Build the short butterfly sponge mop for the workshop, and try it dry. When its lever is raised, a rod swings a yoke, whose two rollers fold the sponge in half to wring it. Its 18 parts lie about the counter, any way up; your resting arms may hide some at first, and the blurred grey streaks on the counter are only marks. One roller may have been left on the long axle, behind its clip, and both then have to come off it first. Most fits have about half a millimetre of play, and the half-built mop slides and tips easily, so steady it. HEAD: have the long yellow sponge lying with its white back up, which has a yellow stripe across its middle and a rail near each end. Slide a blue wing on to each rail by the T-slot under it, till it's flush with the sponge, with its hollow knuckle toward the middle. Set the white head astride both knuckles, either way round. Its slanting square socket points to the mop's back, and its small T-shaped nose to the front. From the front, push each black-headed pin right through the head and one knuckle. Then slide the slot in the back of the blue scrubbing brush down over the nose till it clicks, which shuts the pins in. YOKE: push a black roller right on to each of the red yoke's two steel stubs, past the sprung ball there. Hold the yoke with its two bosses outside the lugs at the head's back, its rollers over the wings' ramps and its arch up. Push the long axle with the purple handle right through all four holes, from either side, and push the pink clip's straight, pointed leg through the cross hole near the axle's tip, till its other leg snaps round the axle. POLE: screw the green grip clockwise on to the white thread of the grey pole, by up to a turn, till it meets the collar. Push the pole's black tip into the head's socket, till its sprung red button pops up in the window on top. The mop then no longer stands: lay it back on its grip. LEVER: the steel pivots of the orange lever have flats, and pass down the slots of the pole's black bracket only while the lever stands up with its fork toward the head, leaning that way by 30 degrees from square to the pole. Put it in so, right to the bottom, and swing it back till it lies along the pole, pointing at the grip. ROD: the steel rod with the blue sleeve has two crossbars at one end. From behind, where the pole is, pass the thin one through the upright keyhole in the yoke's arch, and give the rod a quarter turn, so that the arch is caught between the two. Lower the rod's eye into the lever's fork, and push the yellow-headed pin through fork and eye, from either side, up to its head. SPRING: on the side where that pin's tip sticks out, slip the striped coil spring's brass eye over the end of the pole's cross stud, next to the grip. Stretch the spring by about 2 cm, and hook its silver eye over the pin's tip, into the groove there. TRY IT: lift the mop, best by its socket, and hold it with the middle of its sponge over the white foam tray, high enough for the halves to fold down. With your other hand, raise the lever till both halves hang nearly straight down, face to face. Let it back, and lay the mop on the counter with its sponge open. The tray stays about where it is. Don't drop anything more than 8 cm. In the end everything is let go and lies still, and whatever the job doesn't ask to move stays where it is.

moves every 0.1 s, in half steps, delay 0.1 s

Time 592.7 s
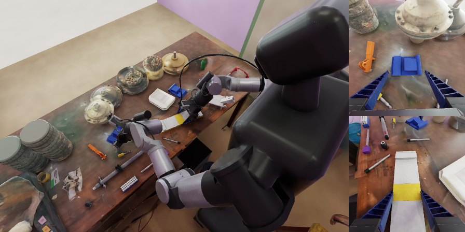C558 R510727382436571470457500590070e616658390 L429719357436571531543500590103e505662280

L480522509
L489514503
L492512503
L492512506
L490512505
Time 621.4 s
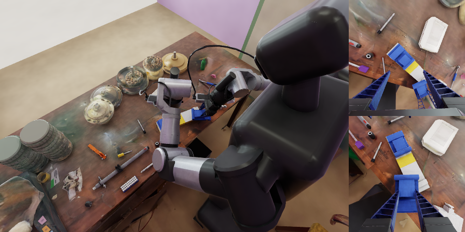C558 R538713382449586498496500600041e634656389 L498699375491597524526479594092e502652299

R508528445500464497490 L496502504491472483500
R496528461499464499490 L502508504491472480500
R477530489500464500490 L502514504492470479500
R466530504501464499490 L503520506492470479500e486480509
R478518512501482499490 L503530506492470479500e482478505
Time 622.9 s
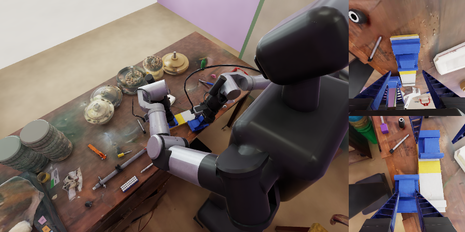C558 R534721372455587479458500591041e628654393 L499715377521597511462497593089e498644306

L501514501498494496500e492490503
L494516497496496499500
L501512499
L503506500
hold
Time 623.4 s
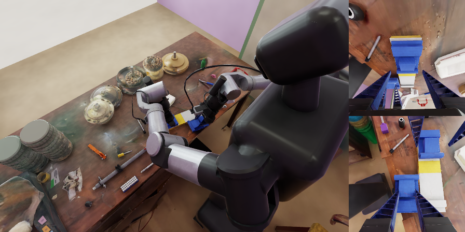C558 R534721372455587479458500591041e628654393 L499718377523597511458500591089e498643307

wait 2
L507518504
L511530505
L510530501
L504518498
L504516498
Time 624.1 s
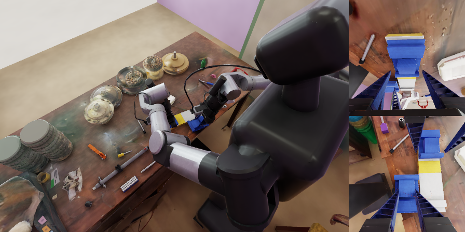C558 R534721372455587479458500591041e628654393 L501723378523597511459500591089e500643309

L503518500
L504518498
L503516500e496498499
L503514500e496496499
L497512497
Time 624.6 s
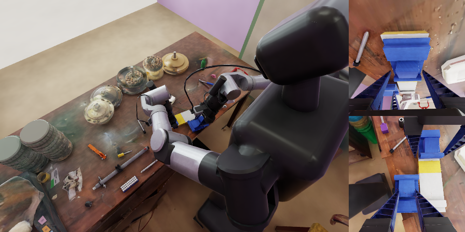C558 R534721372455587479458500591041e628654393 L503726379524597511459500591089e501643310

L500512500
L501508501500500500460
L501504499500500500460
L500500500501500501460
L499500499500500500460
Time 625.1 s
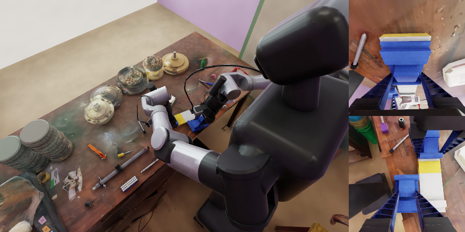C558 R534721372455587479458500591041e628654393 L503728379523597511459500591069e501643310

L499500499500500500460
L499502499500500500460
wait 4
R497500503
R493502507
R493500510
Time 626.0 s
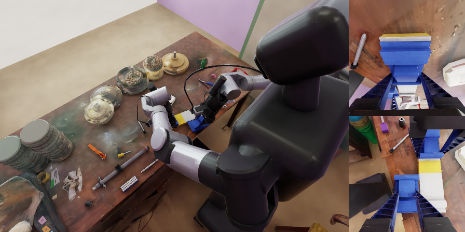C558 R535722373455587479458500591041e628654393 L503728379523597511459500591069e501643310

R493498510
R492496512
R492498514
R492498514
R489496517
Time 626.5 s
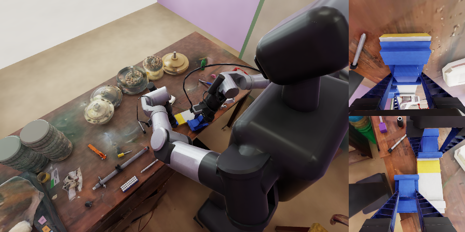C558 R534722374455587478458502591041e627653394 L503728379523597512458499591069e501643310

R489496520
R489496523
R500500500500500500490 L501500496
R500500500 L503500494
L503502494
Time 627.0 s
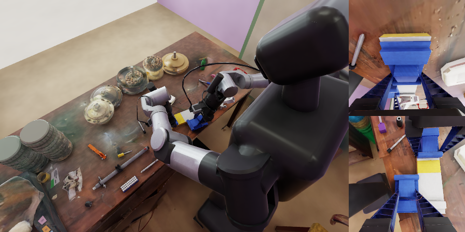C558 R533722374456587477457503590041e627653394 L502728379523597512458499591069e501643310

R497500506 L503500497
R497500506 L503500497
R497500506 L503500497
R497498506 L503500497
R497498506 L503500497
R499498504 L503500497
R499496501
R499494499504502501490
R498492496506502503490
R500492492506500503490
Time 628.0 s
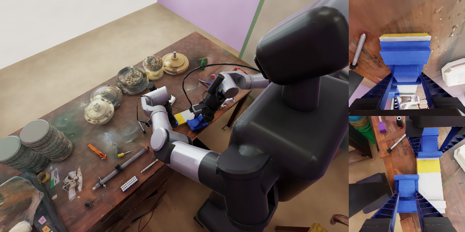C558 R534722374455587478458501591041e627653394 L503728379523597511458499591070e501643310

R498494496
R498498496
R498498496
R498498496
R498498496
R497498497
R497498497
hold
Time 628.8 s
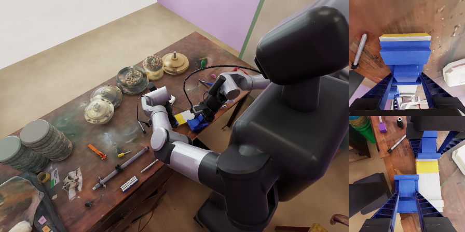C558 R534721374455587480458499591041e628654393 L503728379523597511459500591070e501643310

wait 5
R499500501
R497500506
R496500510
R493500513
R492500517
R492500520
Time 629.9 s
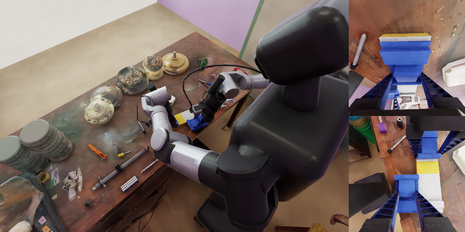C558 R533721374455587479458500591041e627654394 L503728379523597511459499591070e501643310

R492498517
R492498514
R493498516
R493498516
R492498517
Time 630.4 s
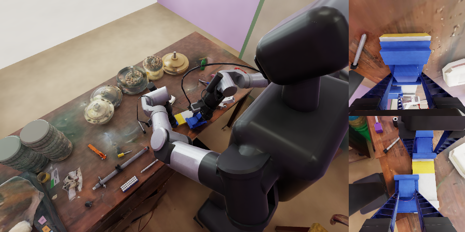C558 R532721377455587480458500591041e626653395 L503728379523597511459499591070e501643310

R492498517
R492498517
R492498517
R492498517
R493498516
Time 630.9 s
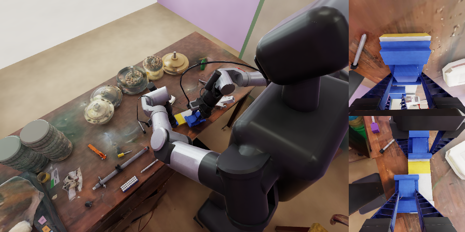C558 R530721380455587480458499591041e624652396 L503728379523597511459499591070e501643310

R493498516
R492498517
R492498517
R492498517
R492498517
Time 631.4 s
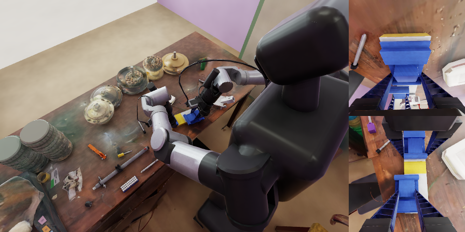C558 R529721383455587480458499591041e623652396 L503728379523597511459499591070e501643310

R493500516
R493500516
R493498516
R495498514
R492500514
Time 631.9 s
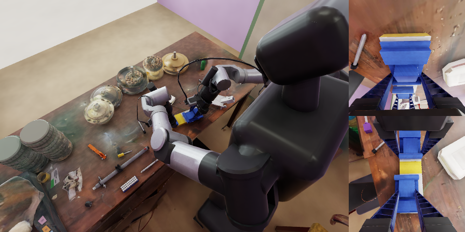C558 R528721386455587480458499591041e622651397 L503728379523597511459499591070e501643310

R492500517
R493498513
R496498507
R499500504
hold
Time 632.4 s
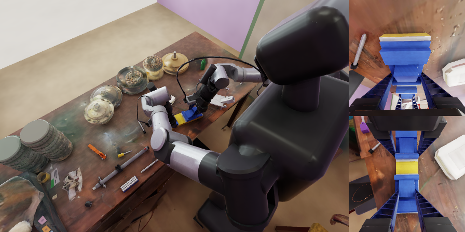C558 R527721389455587480458499591041e621650398 L503728379523597511459499591070e501643310

hold
hold
hold
R497498503
R497498506
R499500504
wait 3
R499500501499500501514
R499500501499500501512
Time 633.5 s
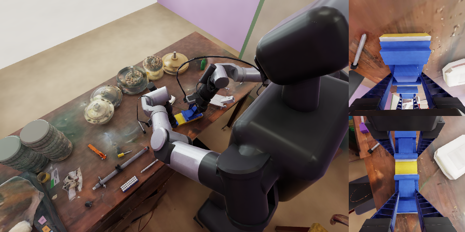C558 R526721389455587480458499591042e620650398 L503728379523597511459499591070e501643310

R500500500500500500509
hold
hold
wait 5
R501502499500500500518
R501502499500500500518
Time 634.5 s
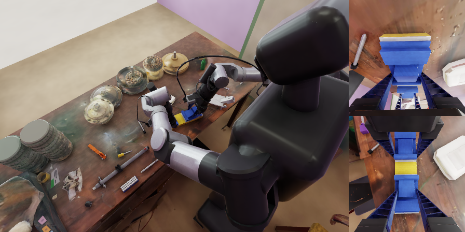C558 R526721390454587480458499591056e621650398 L503728379523597511459499591070e501643310

R501504499500500500528
R501506499500500500519
R503514500500500500510
R503520500
R504520498
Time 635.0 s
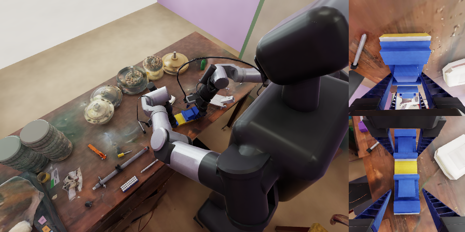C558 R526723390454587480458499591087e621651398 L503728379523597511459499591070e501643310

R504516498
R503514500
R503514500
R503514500
R503512500
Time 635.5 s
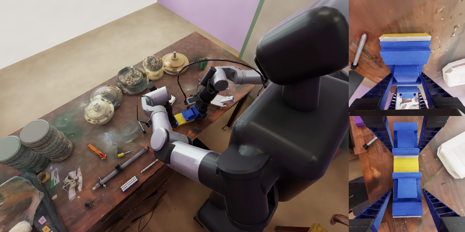C558 R527727390454587480458499591088e621652397 L503728379523597511459499591070e501643310

R501506499499502501460
R499502499499500501460
R499500499500500500460
R500500500500500500460
R500500500500500500460
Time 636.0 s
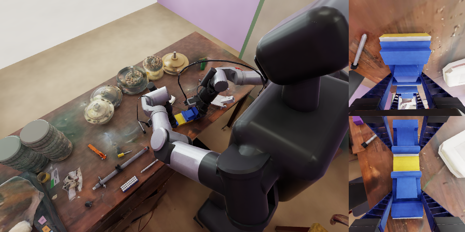C558 R528728390454586480458499591070e622652396 L503728379523597511459500591070e501643310

R500500500500500500460
hold
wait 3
R500500500500500500514 L500500500500500500514
R500500500500500500512 L500500500500500500512
R500500500500500500509 L500500500500500500509
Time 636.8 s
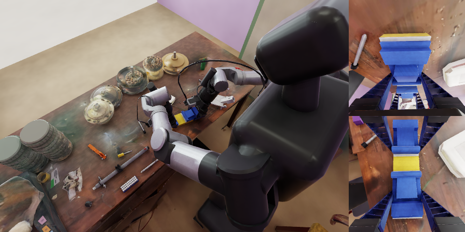C558 R528728390454587480458499591075e622652396 L503728379523597511459500591075e501643310

hold
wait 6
R513472507 L493472496
R529446513500502500500 L486442492
R529450516496512499500 L488440486502508507500
R523466508491522495500 L498450479502516513500
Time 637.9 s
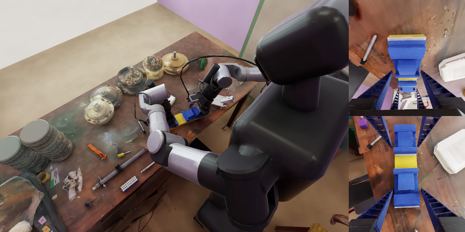C558 R531721391454587480460500592080e625650398 L501721377522597510459500591080e498643307

R521478506488528492500 L507466466499526516489
R517484508487532491500 L511474459499530518489
R517488508487534491500 L517482453499530521477
R516488507488532492500 L521486451499530521482
R519488506488532492500 L525494450499530518474
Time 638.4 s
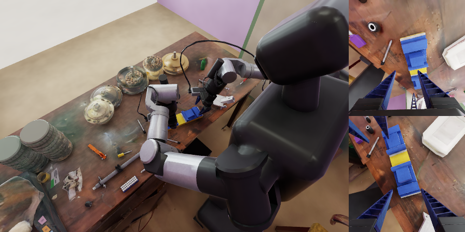C558 R536716393456588483488513598080e629649398 L503713367508599506482495598058e492644298

R517488508488534492500 L524498448499530518482e476490470
R519488509488534492500 L524504448498530520480e475484474
R517488508488534492500 L522506450499532521488
R519490506487534491500 L523512453499530521494
R519490506488534492500 L520518453498530520500
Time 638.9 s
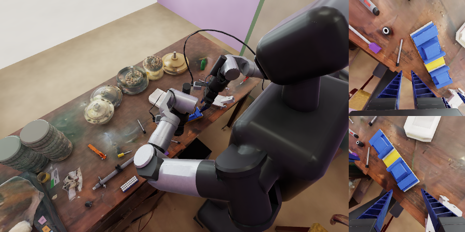C558 R541713395459590487521524595080e631649397 L508714355491599505510496599026e488643292

R517490505488534492494 L517522458498530520500e489488495
R517490505488534492494 L512528464498530520500e489486500
R517488508488534492494 L504516481498518511500
R519490506490534493500 L503504491499506501500
R517490505490536493500
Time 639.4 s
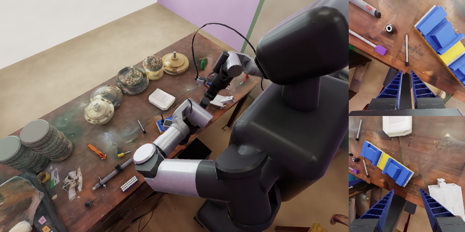C558 R546711397462592490552530580073e633649396 L511719346479598507531500595026e487642290

R519490504488534492500 Le490482507
R519490506490534493494 Le489478512
R519492506490536493494 L496498502
R519492506491536492495
R517492508491534492500
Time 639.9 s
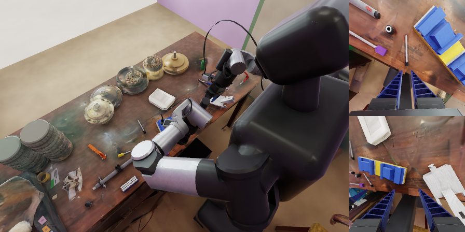C558 R551708399466594493578532554067e635650395 L511718347479598507531500595026e485639292

R517492505490534493500
R519492506490536493500 Le492484509
R519492506491536495494e513490507 Le492480509
R519494506493534493494e516484509
R521494506493534493495
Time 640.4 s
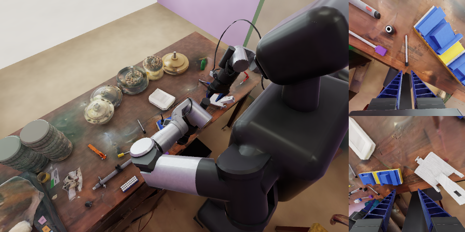C558 R556706401471596496593529522061e636650394 L511718347479598507531500595026e484637293

R519494504491534492500
R519494506493536493500
R517494505493536493500e516482509
R520496505493536493494e519476515 Le496488507
R519496509494534495494 Le495486509
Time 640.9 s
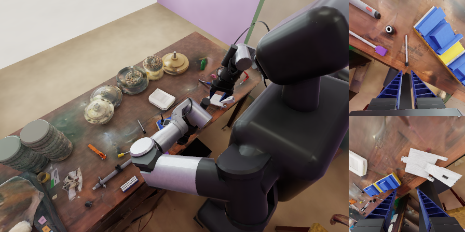C558 R561705402477597498597523488057e639648395 L511718346479598507531500595026e484637293

R517496505494534495494
R519496506493536493500
R517496505494536495500e515480511
R519498506494536495500e519472515
R521500506496534493500
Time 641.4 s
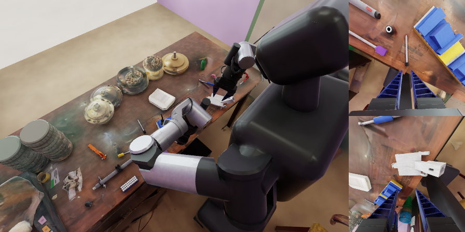C558 R565704404481598499588516455050e642645396 L511718346479598507531500595026e484635294

R519500504494536495500
R519498506494536495500
R517498505494536495500e515478511
R516500507497536494500e517472514 Le497490506
R519502506497536494500 Le496488507
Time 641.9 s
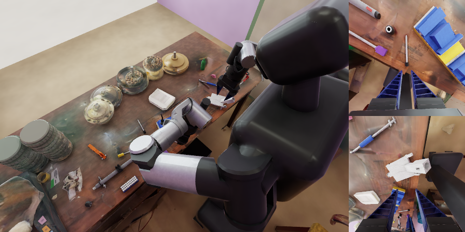C558 R570703406487599499567509427050e645642397 L511718346479598507531500595026e484635294

R516500504496536496500
R519500506497536494500
R517502505497536494500e512480508
R516502504496536496500e513474512
R517504505497536494500
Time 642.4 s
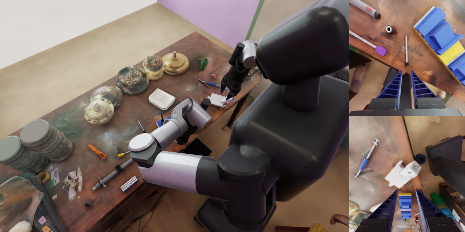C558 R575704407491600500538503408050e648640397 L511718346479598507531500595026e483634294

R516504504497536494500
R514504505498536496500
R513504504498536496500e510484504
R514506502498536496500e512480508
R514506505498536496500
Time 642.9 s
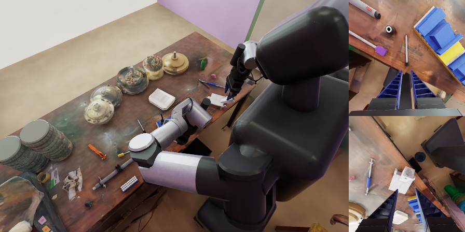C558 R579705408496600500504500400050e649638397 L511718346479598507531500595026e483634294

R507504501499520499500
R507504501500518497500
R510504504500528497500e506484505
R507504501499522499500e507478510
R510506504500522497500
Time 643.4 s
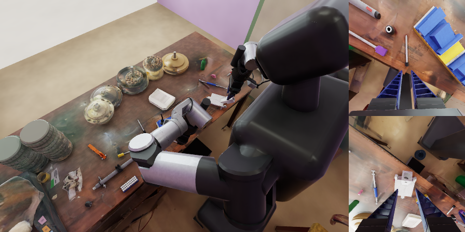C558 R581706409498600500480500402050e651637398 L511718346479598507531500595026e483634294

R509506503500530497500
R507506501500522497500
R503502500500508500500e503488506
Re504486507
hold
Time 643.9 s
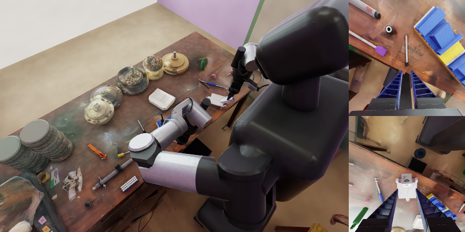C558 R583707410500600500464500407050e651636398 L511718346479598507531500595026e483634294

hold
hold
R500518497
R501532496
R505534494
R503520497
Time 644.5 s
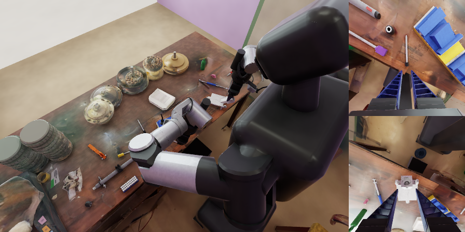C558 R583710410500600501465500406050e651636398 L511718346479598507531500595026e483634294

R501516499
R500516500e497498503
R503516500e497498503
R503514503
R501514501
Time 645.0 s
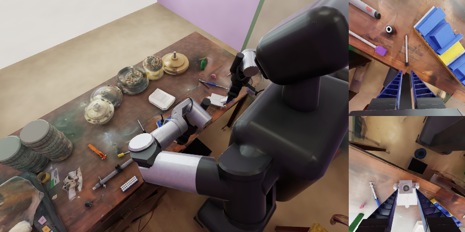C558 R583715409500600500465500407050e652637397 L511718346479598507531500595026e483634294

R500508500
R500508500
R500512500
R501510499499500499460
R501504499500500497460
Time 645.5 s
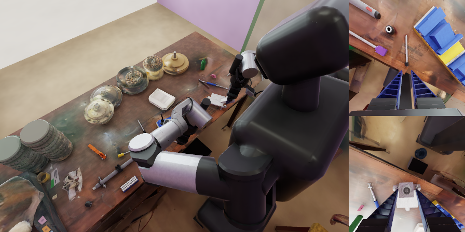C558 R583717409500600500464500407043e651638396 L511718346479598507531500595026e483634294

R500500500500500500465
R499500501500500500474
R500500500500500500474
R499500501500500500474
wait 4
R497476500500496500490
R496454499500492500490
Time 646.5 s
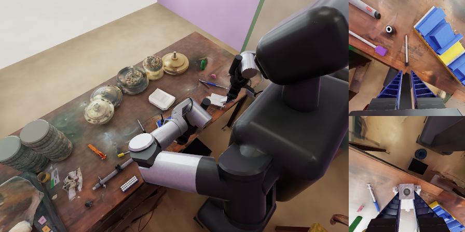C558 R583717409501600500465500406028e650638397 L511718346479598507531500595026e483634294

R482456502501478501490
R470470500501466501490
R465478497503464500490
R462480497501464499490
R459482494500462500490
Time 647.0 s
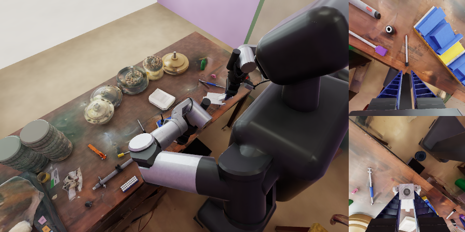C558 R577708408501600500490500401028e646635402 L511718346479598507531500595026e483634294

R457482496500462500490
R454484493500462500490e454484528
R452486493500462500490e451482528
R453486497501462499490
R450486495500462500490
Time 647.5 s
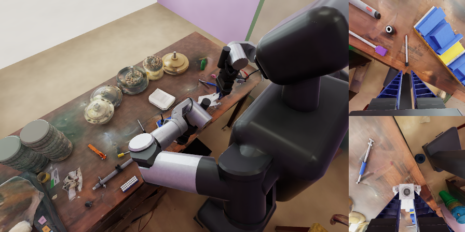C558 R565704406501600500526500403028e634633408 L511718346479598507531500595026e483634294

R449488493500462500490
R450490495500462500490
R449492493500462500490e444480516
R447492495500464500490e441476516
R446492496501462499490
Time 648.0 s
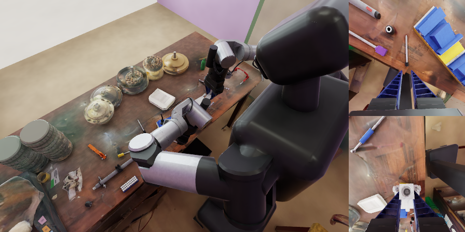C558 R552702404501600500559500419028e619632411 L511718346479598507531500595026e483634294

R445494492500462500490
R447496492500462500490
R447496495501464499490
R446498493500464500490e439478498
R446498493500462500490e440476496
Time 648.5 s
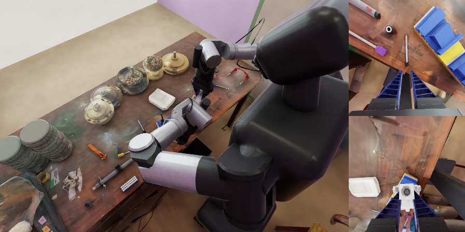C558 R538701402501600500584500446028e603630411 L511718346479598507531500595026e483634294

R450500497501462499490
R449502493500464500490
R450504495500464500490
R450504495500464500490
R452506493500464500490
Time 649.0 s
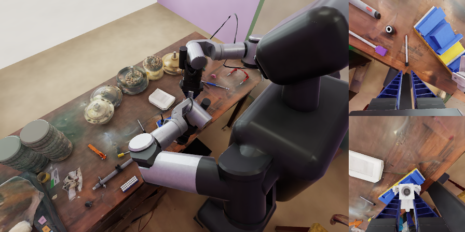C558 R524701400501600501598499480028e588627407 L511718346479598507531500595026e483634294

R455508496501464499490
R456508494501464499490
R459508497500464500490
R476506499500480500490
R480506501500484500490
